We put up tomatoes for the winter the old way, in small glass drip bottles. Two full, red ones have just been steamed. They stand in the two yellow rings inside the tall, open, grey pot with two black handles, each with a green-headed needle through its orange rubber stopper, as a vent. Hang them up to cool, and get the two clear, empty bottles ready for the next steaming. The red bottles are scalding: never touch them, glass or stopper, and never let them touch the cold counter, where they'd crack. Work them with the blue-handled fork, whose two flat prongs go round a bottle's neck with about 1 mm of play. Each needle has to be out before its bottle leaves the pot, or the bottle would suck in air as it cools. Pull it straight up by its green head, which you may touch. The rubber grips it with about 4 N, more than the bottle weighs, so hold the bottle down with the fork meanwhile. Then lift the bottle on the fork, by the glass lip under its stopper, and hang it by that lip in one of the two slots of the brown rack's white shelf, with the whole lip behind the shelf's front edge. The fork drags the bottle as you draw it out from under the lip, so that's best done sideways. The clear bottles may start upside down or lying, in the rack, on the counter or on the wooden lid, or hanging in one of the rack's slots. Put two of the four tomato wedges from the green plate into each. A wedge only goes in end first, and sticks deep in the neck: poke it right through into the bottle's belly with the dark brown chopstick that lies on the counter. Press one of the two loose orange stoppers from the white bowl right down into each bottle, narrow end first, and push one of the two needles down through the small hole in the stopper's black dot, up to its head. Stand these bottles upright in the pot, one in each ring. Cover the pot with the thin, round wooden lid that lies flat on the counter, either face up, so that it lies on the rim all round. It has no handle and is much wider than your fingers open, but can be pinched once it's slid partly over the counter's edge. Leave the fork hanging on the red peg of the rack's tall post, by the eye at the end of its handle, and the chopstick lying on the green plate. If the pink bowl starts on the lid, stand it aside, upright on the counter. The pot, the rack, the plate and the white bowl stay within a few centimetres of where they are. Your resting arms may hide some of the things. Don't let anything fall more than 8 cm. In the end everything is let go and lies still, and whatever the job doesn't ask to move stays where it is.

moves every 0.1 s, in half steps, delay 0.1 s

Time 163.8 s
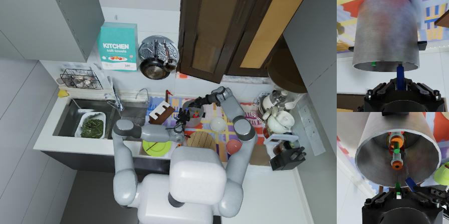C558 R545792440432571519474501403011e607708341 L544791433535535587407501537017e438731356

R514474498 L500486500
R524448497 L500474500
R544442495 L498462502
R557452487 L496464502
R565476468 L498472502
R561486454 L498478502
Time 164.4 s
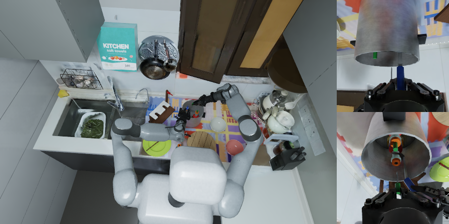C558 R555781436432571519475501403011e612703337 L545785433535536587407501537017e437728356

R545498438500492500490 L496480502
R530498432500484500490 L496478502
R502506431500480500490 L498466504
R482508434500480500490 L498454504
R470510431500480500490 L498448504
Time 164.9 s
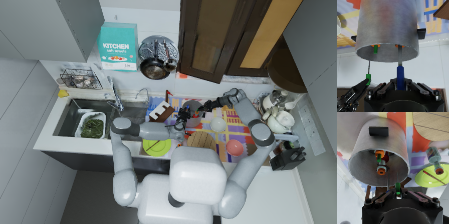C558 R558782420430571510487501401011e621698330 L545779432535536586407500537017e436725356

R466510434500480500490 L498450504
R466510436500480498490e501480492 L498440504
R466510436500478498490e499480494 L497428504
R466510438500480500490 L498416504
R467510440500480500490 L498416504
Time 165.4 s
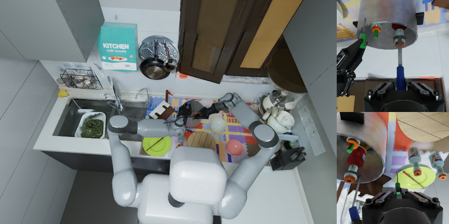C558 R549785404429571497505501400011e623695327 L544765432535536586407500537017e434718356

R481508458500488500490 L498438504
R479506460500488500490 L497438504
R476508451500484500490 L496434502
R479508460500486500490 L498436504
R479508458500486498490 L498436504e495462495
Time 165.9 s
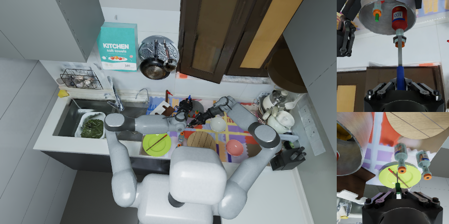C558 R543787393430571488518501402011e623694327 L545750433535536587407501537017e432711355

R474510449500484498490 L496434502e493456495
R475506459500486500490 L497436504
R477508456500486500490 L478446503502502498490
R471510445500482500490 L458450499500504500490
R464510434500478500490e485484508 L440446501
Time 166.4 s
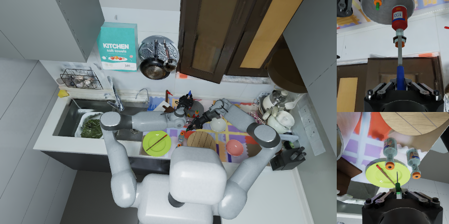C558 R537789381433571479531501405011e622692327 L540738433536537586408501539017e427704352

R462510434500478500490e481484510 L437458496504504498490
R464512434500478498490 L433486494502506500490
R464512434500478498490 L431500496502506500490
R469522445500482500490 L443526495
R477532456500484500490 L451544496500504500490
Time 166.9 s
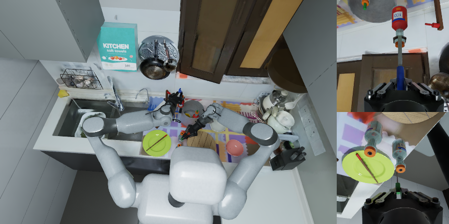C558 R528792366438571468547501412011e619690329 L524736432540535585409501542017e411704344

R489522475498490500490 L463562494
R495508489 L462564499500504500490
L469564496
L464566498500504500490
L468564498
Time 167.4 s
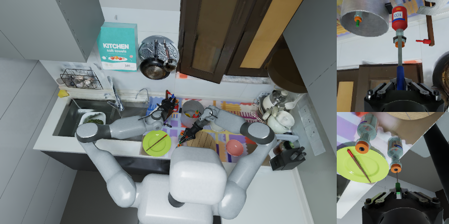C558 R527795363439571465551500414011e617692331 L516752430545535582412500548017e403710338

L464564500500502500490
L480536500
L480532502500502500490
L482530502
L472540501
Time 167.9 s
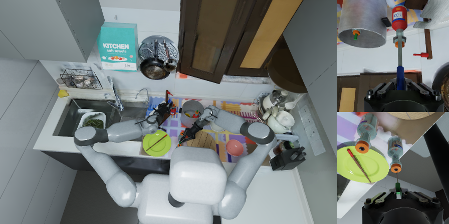C558 R526795363439571464551501414011e617692331 L511764430547535581413500550017e399714334

L484524502500500500490
L489514505
L489514507
L487516508500500500490
L489512507
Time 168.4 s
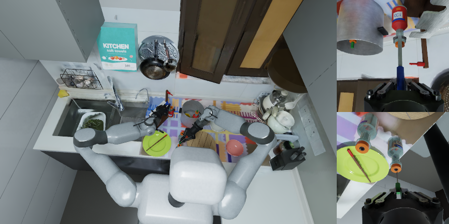C558 R526795363439571464551501414011e617692331 L508770430548536580414501551017e397717333

L489506507
L493506505
L493506505
L493506505
L493506505
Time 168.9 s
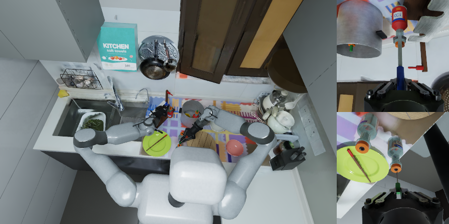C558 R526795363439571464551501414011e617692331 L507772431547536580414501551017e397717333

L495502505
L495498505
L497496504
L497496504
L496496502
L498496502
L498496502
L498496502
L498496502
L498496502
L498496502
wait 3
R498500502 L493498505500514500490
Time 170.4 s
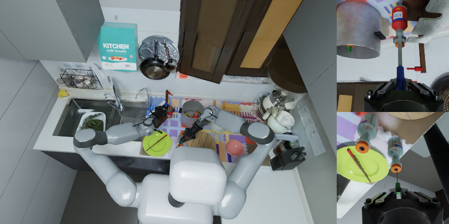C558 R526795363439571464551501414011e617692331 L506773431547536581414501550017e396717332

R498500504 L485498510500524500490
R498504502 L468502520498522502490
R500506500 L474506517498524504490
R500504500 L474502519500516502490
L472504521498506502490
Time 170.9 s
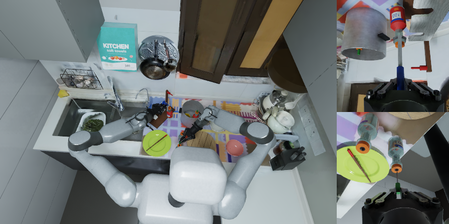C558 R526796363439571464551500414011e617692331 L503772434564536568427501568017e393716328

L476504519
L480502517
L480504517
L480504517
L480504517
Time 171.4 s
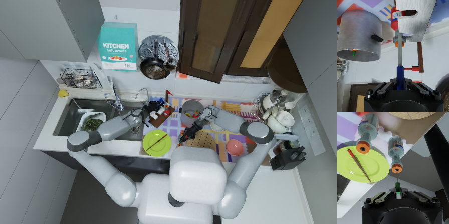C558 R526796364439571464551501414011e617692331 L498773438564537567428501569017e392715327

L480502515
L482504514
L484506514
L491512507
L498518502
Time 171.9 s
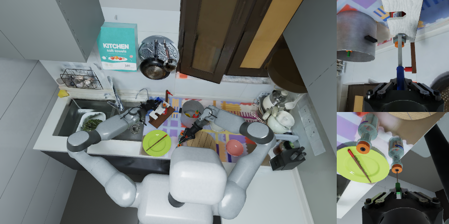C558 R526796364439571464551501414011e617692331 L494773442564537568427500569017e392715326

L497516492
L490508487
L488504483
L488502483
L490500483
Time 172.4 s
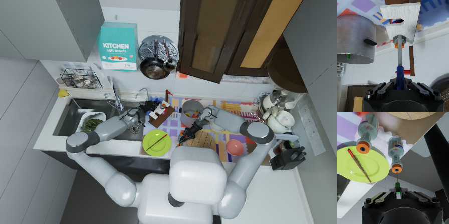C558 R526796364439571464551501414011e617692331 L491775439564537567427500569017e390716324

L488500483
L490502483
L492502487
L494506487
L497506490
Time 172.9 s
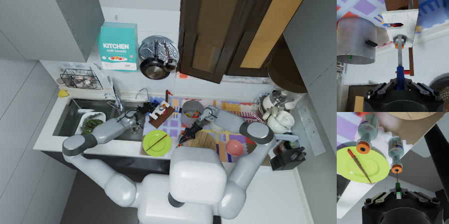C558 R526796364439571464551501414011e617692331 L488775436564537568427500569017e388716321

L497504492
L497504490
L495506489
L495506489
L497506492
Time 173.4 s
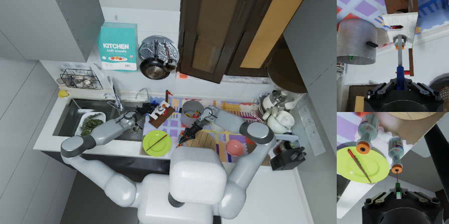C558 R526796364439571464551501414011e617692331 L487775434564537568427500569017e387716319

L500504496
L502506496
L502506496
L502506498
L502506498
L502506498
L502506498
L502506498
L500506498
L500504498
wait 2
R500502500
R498504500
R498506500
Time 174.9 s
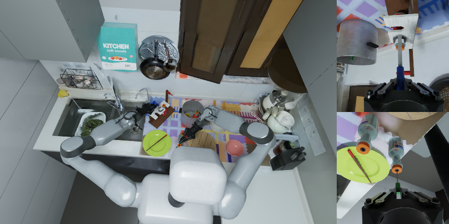C558 R526796364439571465551501414011e617692331 L487775434564537567427500569017e387716319

R500508498
R500510498
R500510498
R500506500
hold
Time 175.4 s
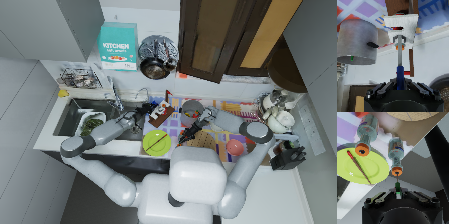C558 R526798364439571465551501414011e617693332 L487775434564537567427500569017e387716319

hold
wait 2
R500506498
R500514498
R500520500
R502524500
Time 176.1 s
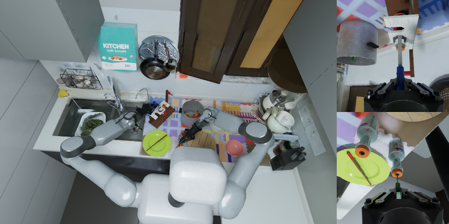C558 R526800364439571464551501414011e616694332 L487775434564537567427500569017e387716319

R502522500
R500518500
R500514500
R500512500
R502512500
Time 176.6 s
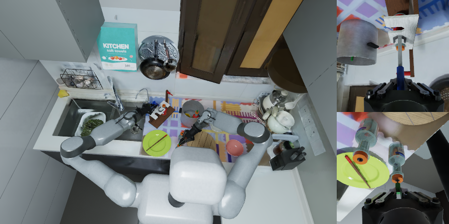C558 R526804364439571464551501414011e616696334 L487775434564537567427500569017e387716319

R502510500
R500510500
R500512500
R500508500
R502504500
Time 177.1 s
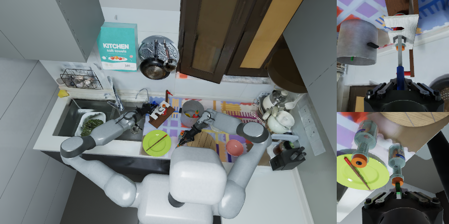C558 R526806364439571464551501414011e615697334 L487775434564537567427500569017e387716319

R502504500
R502504500
R502504500
R502504500
R502504500
R502504500
R502504500
R502504500
R502504500
R502504500
R502504500
R502504500500500498514
R502504500500500498514
R500504500500502500511
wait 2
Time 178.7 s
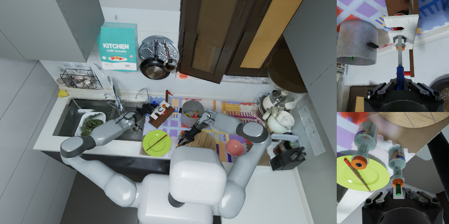C558 R526807364439571465550501414024e615696334 L487775434564537567427500569017e387716319

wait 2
R507470505500502498500
R513442510502504496500
R524440535503512494500
R531452553505518491500
R523474538503514494500
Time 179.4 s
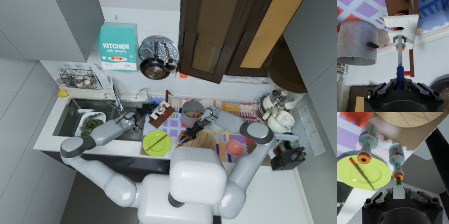C558 R530797369440574470543499410024e617692331 L487775434564537567427500569017e387715319

R523480540503514494500 L500472500500502500490
R533482552503518490500 L500444500500506498490
R538480566505522489500 L531444504504514498490
R538482566503522490500 L559468505504520500490
R538486566503522490500 L573488503502522500490
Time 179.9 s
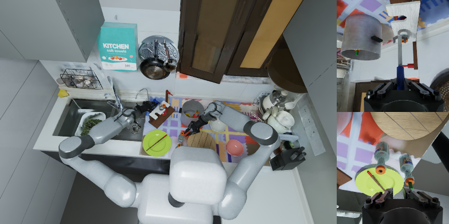C558 R538794381442580481528497404024e618687328 L493768433570537561434501575017e388714321

R538490566503522490500 L569488508502522500490
R536492564503522490500 L569490508502522500490
R536496566503522490500 L569490508502520498490
R536496566503522492500 L569490508502520498490
R536498566503522492500 L569492506500522500490
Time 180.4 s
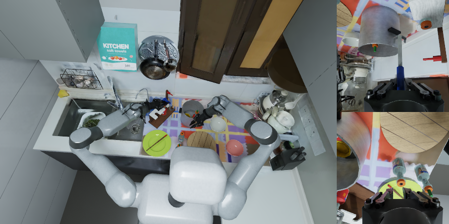C558 R548792398447585494508498400024e617686329 L512767433582536545451502587017e397713333

R538500564503522492500 L569490508502522500490
R536500564501522492500 L568490510502520498490
R536500564501522494500 L567492508502520498490
R536500562501522494500 L567492508502520500490
R538504562501524492500e478502517 L569490508502520500490
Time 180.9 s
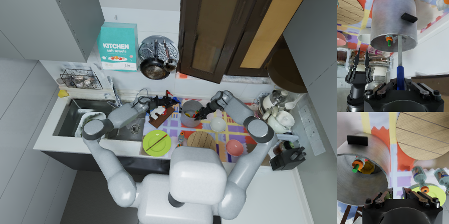C558 R558792413453588505487499401024e614687331 L531765433589536528470502595017e410713344

R536504562501524494500e474504519 L567490508502520500490
R521504538502512496500 L539492509502512500490
R518506534502510496500 L531492510502508498490
R518506536500514496500 L537494508502510498490
R521504538500514498500 L547494502502512500490
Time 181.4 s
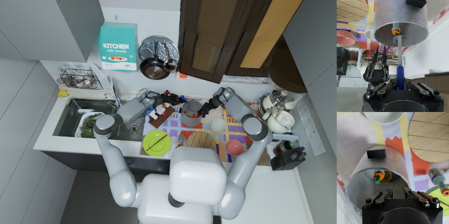C558 R564793425458590512472500404024e610689334 L543764434592535516483501599017e421714351

R513502525500508498500 L527494507502508500490
R510502519500506498500 L513500508502506500490
R506502519500506498500 L511508505
R508502517500506500500 L512508503500504500490
R506502513500506500500 L510504501
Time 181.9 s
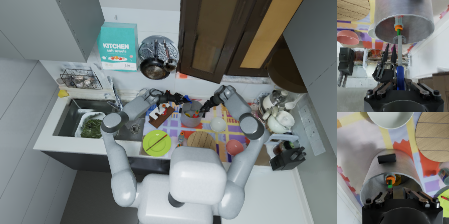C558 R568794430460591515465501406024e608691336 L548765434593535510489501599017e428715354

R503500512 L508502503
R501500512502502500500 L508502501502502498490
R501500510500504500500 L508502501
R501500510 L506504501500502500490
R501498510500502500500 L508500501502504500490e515496506
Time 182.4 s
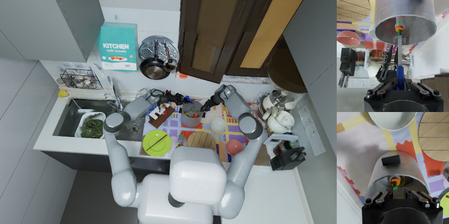C558 R569795433462591517462501408024e608692337 L549766434593535509490501600017e430716355

R499498506 L508500501
R496498502 L502500504
R496498500 L500496504
R496498500 L502496502
R496498500 L504496500
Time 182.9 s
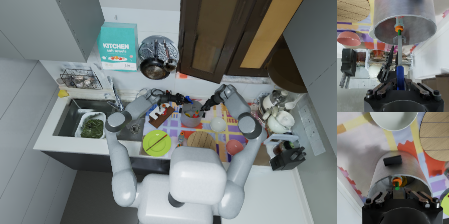C558 R570795433462591517461501408024e607692338 L550767434593535508491500600017e432716355

R496498500 L502496500
R496498500
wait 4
L498516500
L494532501498498500490
L494548501
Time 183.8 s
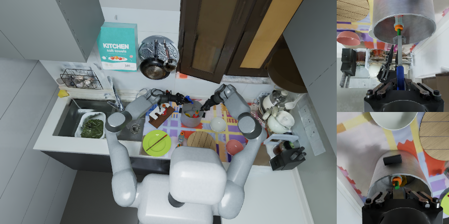C558 R569795433462591517461501408024e607692338 L550769434594534508491500600017e432717355

L498546502
L500544502
L500544500
L498544500
L498536500
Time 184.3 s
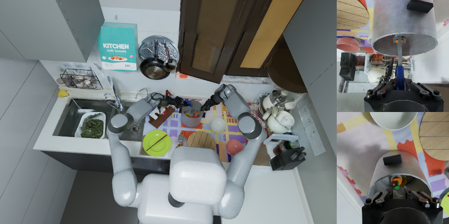C558 R569795433462591517461501408024e607692338 L550779435594534508491501600017e434722356

L500528500
L500518500
L500516498
L500516498
L500520498
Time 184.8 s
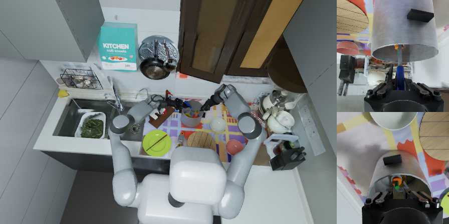C558 R569795433462591517461501408024e607692338 L549783435594534509491501600017e435725356

L502520498
L500520500
L500516500
L500510500
L500504498
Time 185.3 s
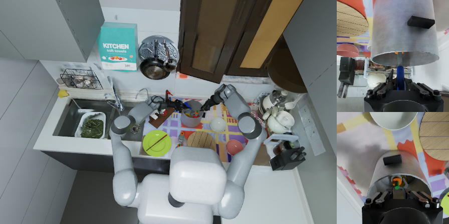C558 R569795433462591517461501408024e607692338 L549786435593534509491501600017e437727356

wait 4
L506504501500500498490
L515504504
L525504503
L527500503500500498490
L525502503
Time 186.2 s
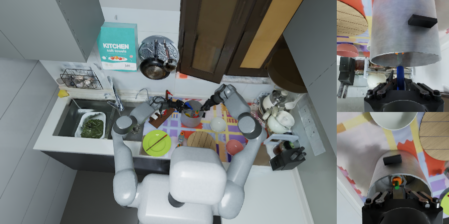C558 R569795433462591517461501408024e607692338 L553787435594534508491501600017e440728357

L523502503
L517500504
L512502503
L512508503
L512508503
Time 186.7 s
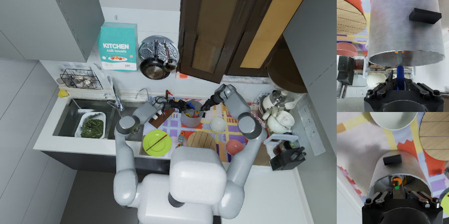C558 R569795433462591517461501408024e607692338 L557789435594534508491501600017e443730357

L508508501
L502510502
L502512502
L502508500
hold
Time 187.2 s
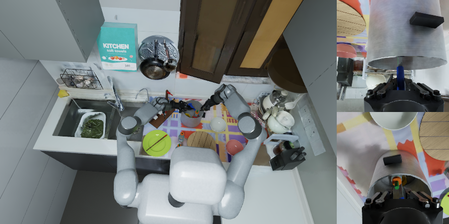C558 R569795433462591517461501408024e607693338 L558791436594533508491501600017e445731357

hold
hold
R493516505
R485528508
R485532506
R486528504
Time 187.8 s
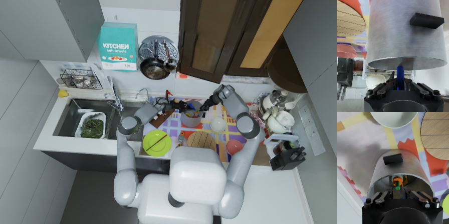C558 R567798434462591517461501408024e606695339 L558791436594533508491501600017e445732357

R491522505
R490520503
R493516505
R494514503
R496512502
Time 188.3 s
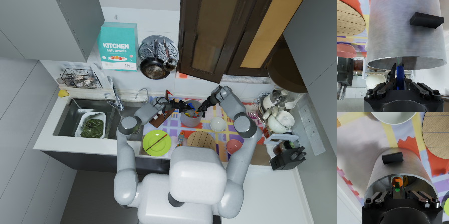C558 R565802435462591517461501408024e604697341 L558791436594533508491501600017e445732357

R496512502
R494512503
R494512503
R496510502
R498506500502500502476
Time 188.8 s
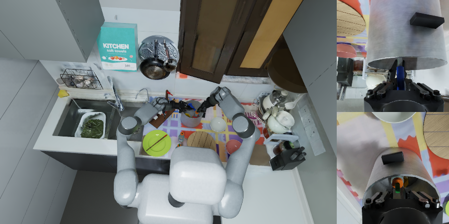C558 R564804436462591517461501408024e603699341 L558791436594533508491501600017e445732357

R500502500502500502476
R502502498500500500486
R502500500500500500490
R502500500500500500490
R502502500500500500490
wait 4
R502488500
R502476500
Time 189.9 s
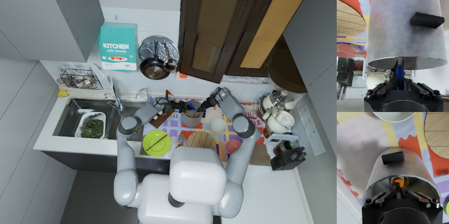C558 R564804436461590517461501408011e604698341 L558791436594533508491501600017e445732357

R502466500
R500464500
R502466500
R502466502
R502466502
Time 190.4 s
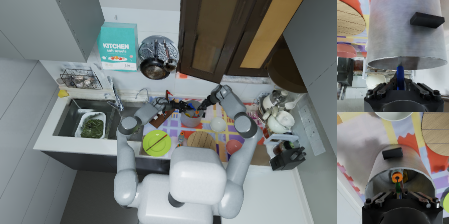C558 R564796436461590517461501408011e604695340 L558791436594533508491501600017e445732357

R502466502
R502480500
R502494500
R504502498
R504502498
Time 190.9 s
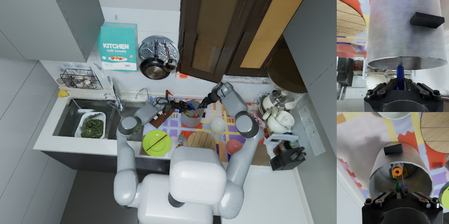C558 R564792436461590518461501408011e604692339 L558791436594533508491501600017e445731357

R504502498
R504502498
R504502498
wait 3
R510476499 L500486500
R520452500 L500474500
R538444497 L500466502
R550452494 L500466500
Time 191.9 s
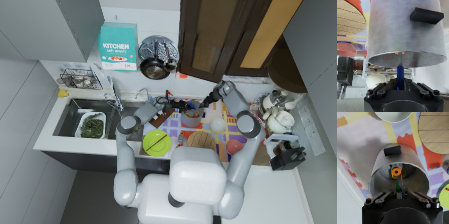C558 R567785435461591517462501408011e606689337 L558788436594534508491501600017e444730357

R555472475 L500472500
R552484462 L500478500
R538494447500496500490 L500480500
R525498441500492500490 L500478500
R491504443498488502490 L500466502
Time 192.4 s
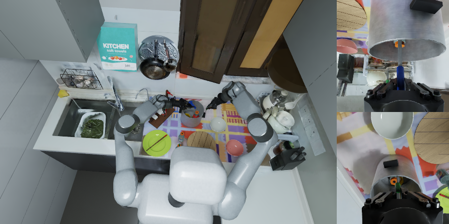C558 R578782425461591516464501407011e614683330 L558783435594534508491501600017e442726357

R464508450500486502490 L502456502
R446510456500484500490 L502450502
R442508457500482500490 L502450502
R441508461500482502490 L500440502
R437508461500484502490 L500428502
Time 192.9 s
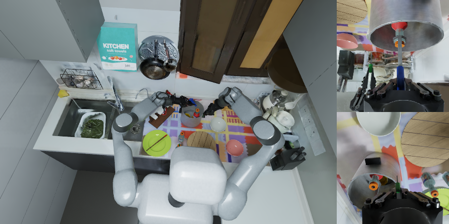C558 R568785413459591510477501403011e617680326 L558773435594534508491501600017e439720357

R439510463500484500490 L500418502
R441508463500484500490 L502416500
R459504477500488502490 L502442500
R459504477500488502490 L502442500
R452508470500486500490e483488506 L500436498
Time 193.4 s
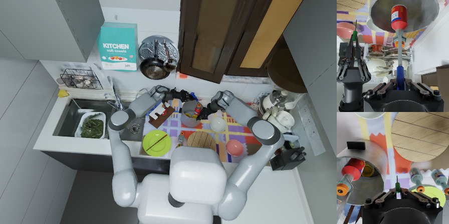C558 R557787406458591506487500401011e615678326 L558758436594534508491501600017e437712357

R459506475500490500490e483488506 L500440500
R463506474500490500490 L500438500
R456510469500486500490 L500436498
R463508474500488500490 L500440500
R457506475500488500490 L485446496500494498490
